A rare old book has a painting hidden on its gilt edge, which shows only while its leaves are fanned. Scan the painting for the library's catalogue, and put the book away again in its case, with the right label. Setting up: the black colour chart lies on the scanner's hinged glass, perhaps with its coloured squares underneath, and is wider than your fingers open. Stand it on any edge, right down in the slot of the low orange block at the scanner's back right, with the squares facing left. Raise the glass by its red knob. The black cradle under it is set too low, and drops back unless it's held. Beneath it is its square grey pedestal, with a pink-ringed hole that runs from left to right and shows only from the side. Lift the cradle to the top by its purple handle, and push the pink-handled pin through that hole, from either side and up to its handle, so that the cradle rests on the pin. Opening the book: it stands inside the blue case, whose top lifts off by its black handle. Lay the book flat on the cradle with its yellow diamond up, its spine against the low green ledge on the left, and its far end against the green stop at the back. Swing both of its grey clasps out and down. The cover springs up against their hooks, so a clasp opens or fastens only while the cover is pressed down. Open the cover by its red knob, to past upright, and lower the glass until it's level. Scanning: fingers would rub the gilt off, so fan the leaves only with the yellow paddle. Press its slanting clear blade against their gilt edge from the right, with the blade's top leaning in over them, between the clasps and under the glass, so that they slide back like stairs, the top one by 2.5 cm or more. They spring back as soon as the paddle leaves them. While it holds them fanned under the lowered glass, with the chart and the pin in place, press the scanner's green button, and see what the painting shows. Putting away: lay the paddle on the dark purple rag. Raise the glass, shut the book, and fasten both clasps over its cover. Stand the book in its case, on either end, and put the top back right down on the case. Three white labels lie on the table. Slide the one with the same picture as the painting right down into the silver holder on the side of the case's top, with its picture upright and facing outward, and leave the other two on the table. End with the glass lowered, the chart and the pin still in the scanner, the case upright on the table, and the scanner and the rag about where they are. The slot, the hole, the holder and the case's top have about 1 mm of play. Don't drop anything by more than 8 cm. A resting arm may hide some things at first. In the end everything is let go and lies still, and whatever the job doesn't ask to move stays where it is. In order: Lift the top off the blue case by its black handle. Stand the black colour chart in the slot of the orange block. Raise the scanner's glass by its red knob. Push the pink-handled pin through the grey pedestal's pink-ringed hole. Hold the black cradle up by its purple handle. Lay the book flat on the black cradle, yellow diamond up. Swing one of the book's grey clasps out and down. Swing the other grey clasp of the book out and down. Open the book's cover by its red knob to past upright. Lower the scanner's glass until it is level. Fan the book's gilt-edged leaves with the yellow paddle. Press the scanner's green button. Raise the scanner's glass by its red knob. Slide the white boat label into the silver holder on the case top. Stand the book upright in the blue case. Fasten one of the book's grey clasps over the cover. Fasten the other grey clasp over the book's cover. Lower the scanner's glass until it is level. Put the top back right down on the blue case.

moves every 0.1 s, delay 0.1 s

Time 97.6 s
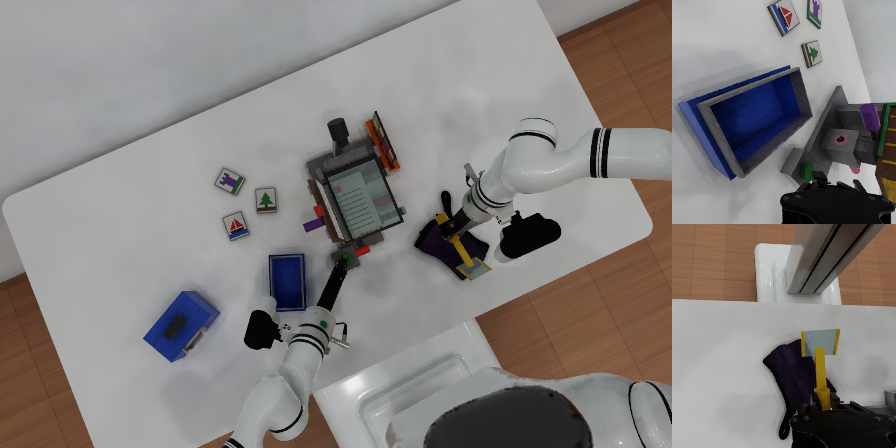C583 R558750275492597479408484464018e610641286 L509759263527571565527430566000e454676173

R498499501496547491490
R499500501496548490490
R500495508500533494490
R502490515503519497490
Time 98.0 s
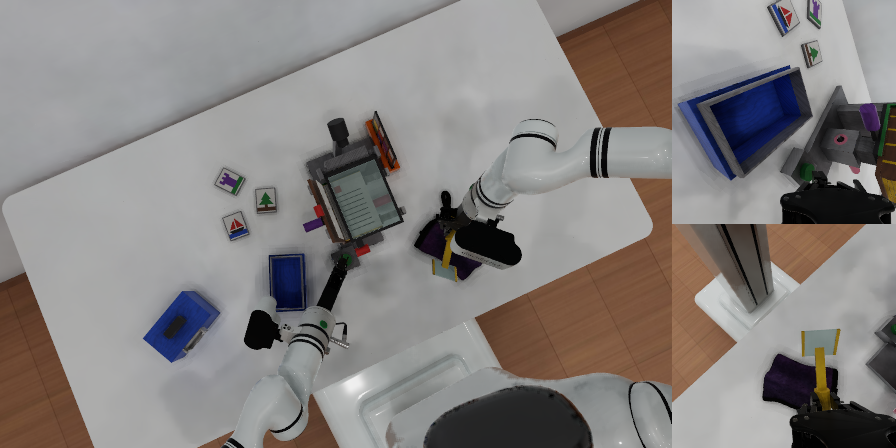C583 R558749276492598480405499533018e610639286 L509759263527571565527430566000e454676173

R504487521505516497490e509493499
R504487524505516497490e509495499
R506490524504516497490
R505491526504517497490
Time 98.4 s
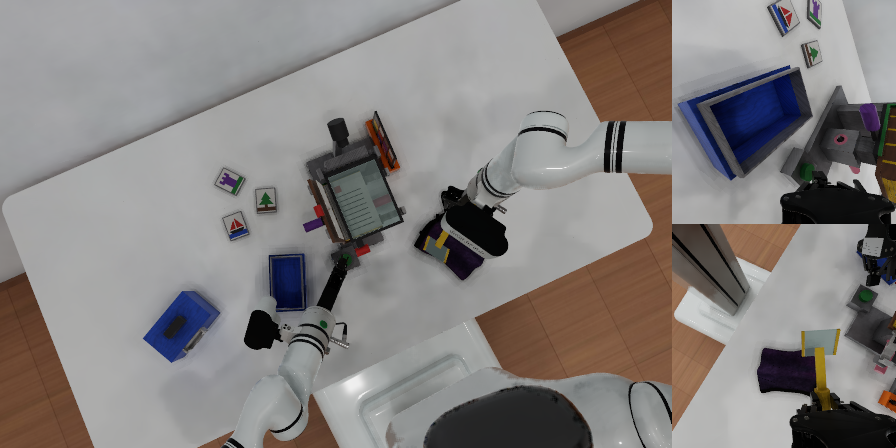C583 R560744285492599488419500558018e611635286 L509759263527571565527430566000e454676173

R500492529504517497490
R498493528503516496490
R496495525501517496490
R494498520500516497490
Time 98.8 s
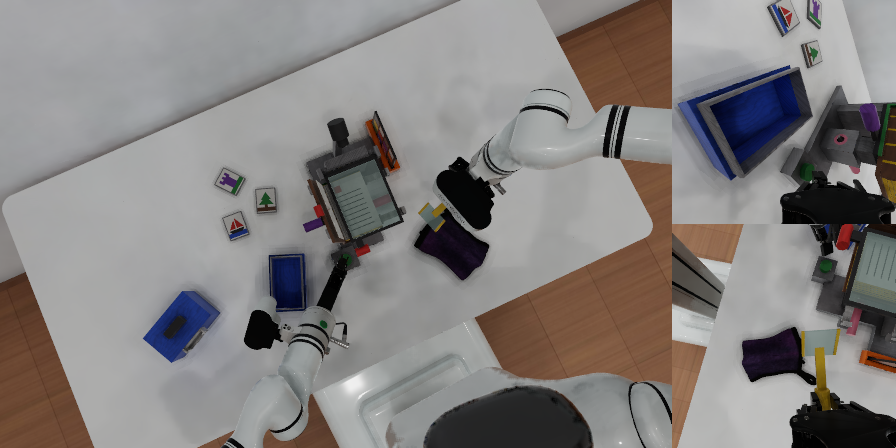C583 R560741295495600494434501575018e610633287 L509759263527571565527430566000e454676173

R495499512500509498490
R494500508500508498490
R494501509500511497490
R494501509500510497490
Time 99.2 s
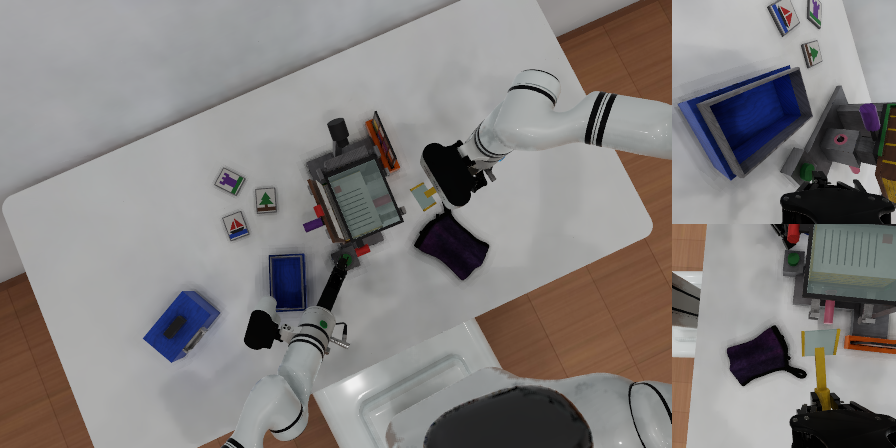C583 R559741301498600495448503585018e605634287 L509759263527571565527430566000e454676173

R496501504500505499490e494508500
R495501501500503499490e496508500
R496503499499504499490
R492502499499504499490
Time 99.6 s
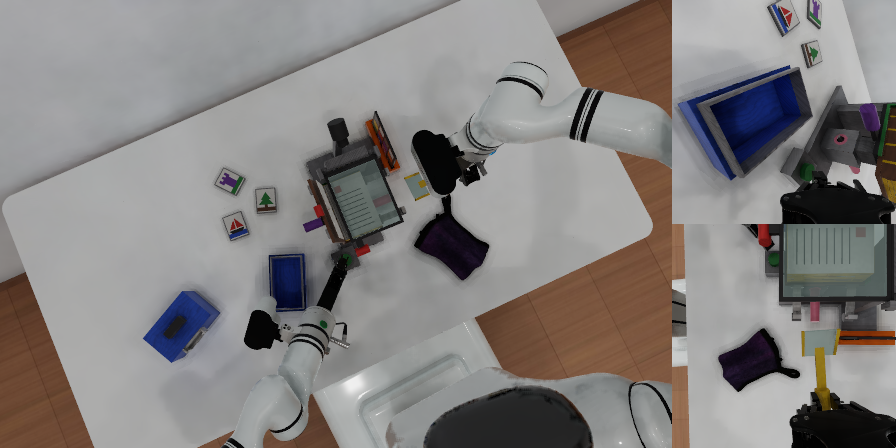C583 R557741303500600496456504590018e601636287 L509759263527571565527430566000e454676173

R491501499499504499490
R490501499499503499490
R494501499
R497501499
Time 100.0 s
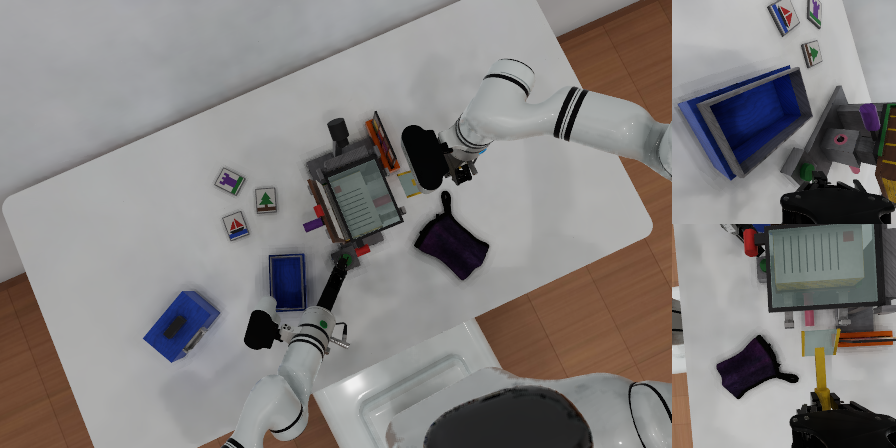C583 R554741304501600495460505592018e597637287 L509759263527571565527430566000e454676173

hold
hold
R499501498
R499501498
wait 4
R491500496 L501501502
R482499493500500502490 L502502504
R478499492 L503503505
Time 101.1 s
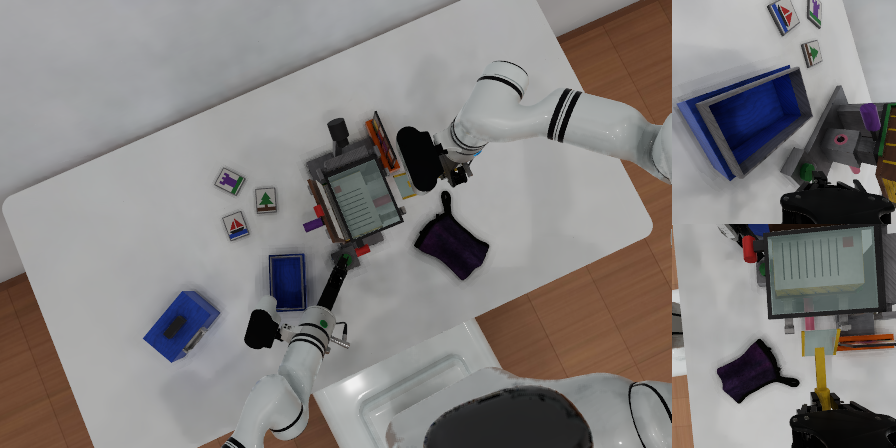C583 R551741302500600494461505592018e595638286 L509759263527571565527430566000e454677174

R479500492500499502490 L503502505
R481500492499499502490 L503502505
R483500494499500503490 L503502505
R487500496 L503502505
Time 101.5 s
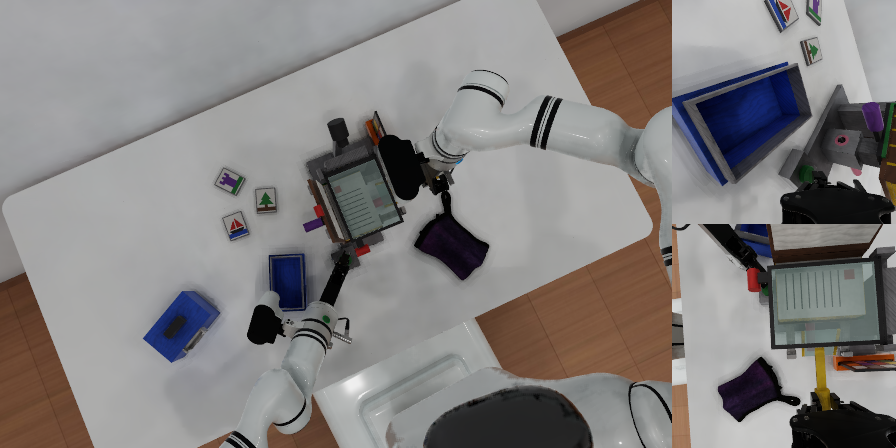C583 R544741299498600493460505592018e591638286 L510760265527571565527430566000e455677175

R489500496 L504501505
R489500496 L503501503e504504499
R489500496 L501500502e503503497
R493500498
